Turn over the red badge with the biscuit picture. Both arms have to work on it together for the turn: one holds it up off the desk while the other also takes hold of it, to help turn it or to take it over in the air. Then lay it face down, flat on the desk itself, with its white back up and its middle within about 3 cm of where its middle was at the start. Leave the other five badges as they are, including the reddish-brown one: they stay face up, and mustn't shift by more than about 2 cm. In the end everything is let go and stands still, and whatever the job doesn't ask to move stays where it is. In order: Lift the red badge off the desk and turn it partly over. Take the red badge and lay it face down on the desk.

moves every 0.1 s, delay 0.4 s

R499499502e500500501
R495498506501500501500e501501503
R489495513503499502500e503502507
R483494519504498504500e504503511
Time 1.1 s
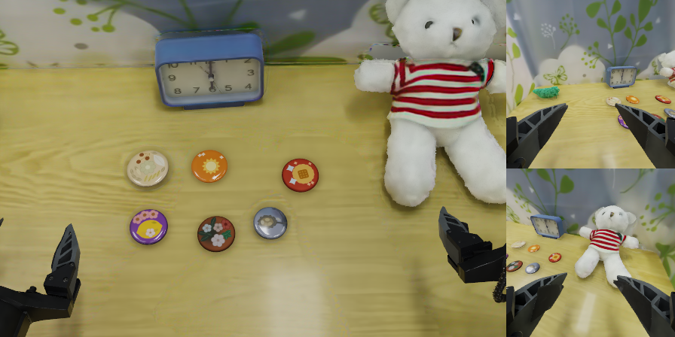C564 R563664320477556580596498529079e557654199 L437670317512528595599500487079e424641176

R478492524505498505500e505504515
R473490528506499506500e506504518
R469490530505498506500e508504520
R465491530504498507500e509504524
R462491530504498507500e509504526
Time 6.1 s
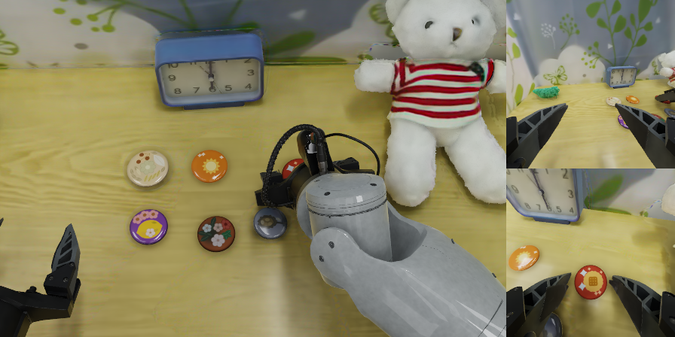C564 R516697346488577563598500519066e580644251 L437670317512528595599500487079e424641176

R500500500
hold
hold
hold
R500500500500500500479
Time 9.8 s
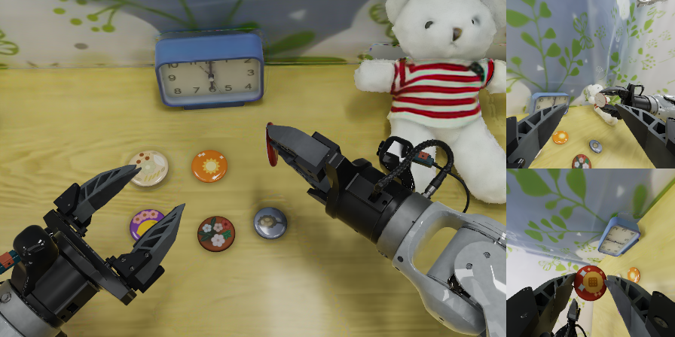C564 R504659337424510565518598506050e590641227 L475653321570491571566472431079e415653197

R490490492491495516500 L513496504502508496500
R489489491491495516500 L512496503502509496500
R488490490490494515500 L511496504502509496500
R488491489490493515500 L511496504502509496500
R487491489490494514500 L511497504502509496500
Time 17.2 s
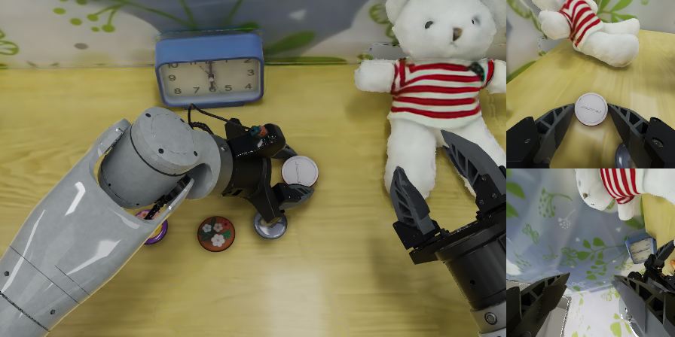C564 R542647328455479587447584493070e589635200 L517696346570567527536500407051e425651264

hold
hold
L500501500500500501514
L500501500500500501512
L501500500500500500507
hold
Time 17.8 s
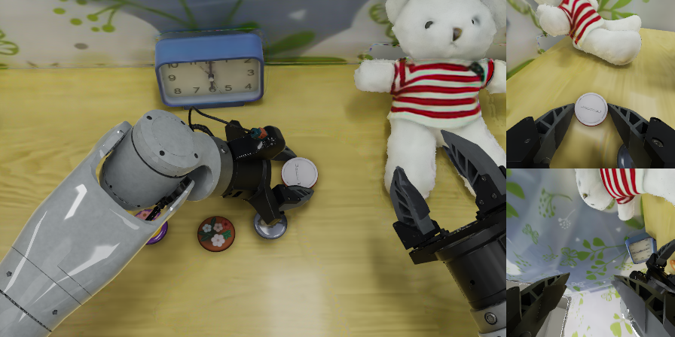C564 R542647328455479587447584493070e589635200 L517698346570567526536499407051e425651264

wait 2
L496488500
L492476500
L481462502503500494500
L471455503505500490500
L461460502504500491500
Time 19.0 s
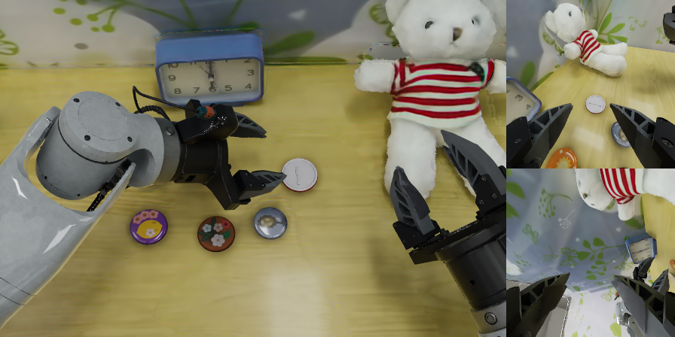C564 R542647328455479587447584493070e589635200 L504680345577558528535499406062e414650260

L500497500
L499498501
L499498501
L499498501
L499498501
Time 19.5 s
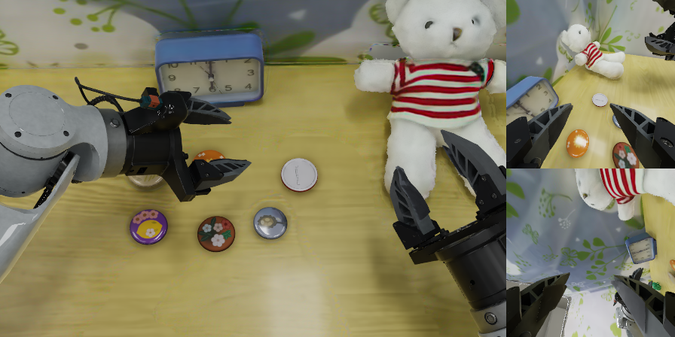C564 R542647328455479587447584493070e589635200 L495673345579553530536500407062e407648256

hold
hold
hold
hold
hold
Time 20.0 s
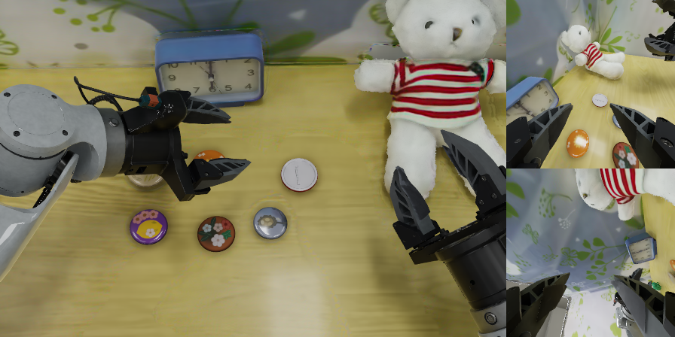C564 R542647328455479587447584493070e589635200 L495673345579553530536500407062e407648256

hold
hold
hold
hold
hold
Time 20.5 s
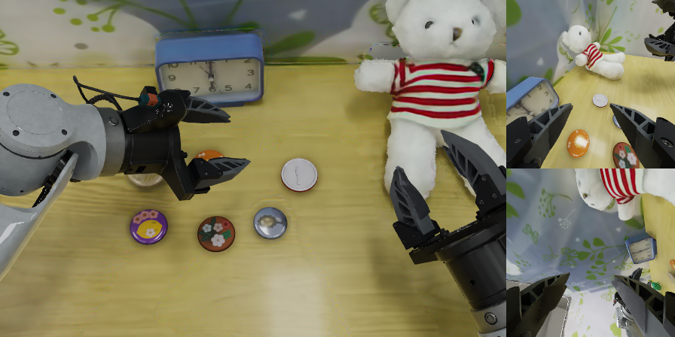C564 R542647328455479587447584493070e589635200 L495672346579553530536500407062e407648256

hold
hold
hold
hold
hold
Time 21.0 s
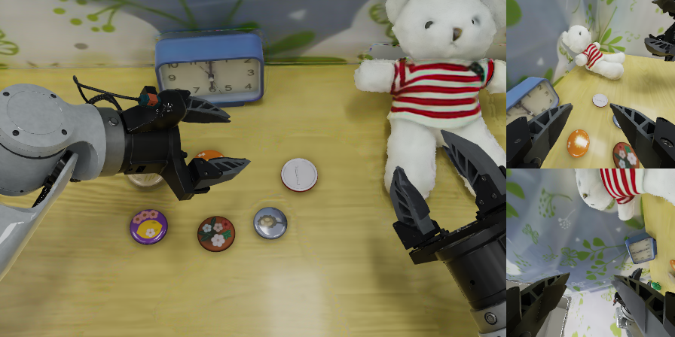C564 R542647328455479587447584493070e589635200 L495672346579553530536500407062e407648256

done
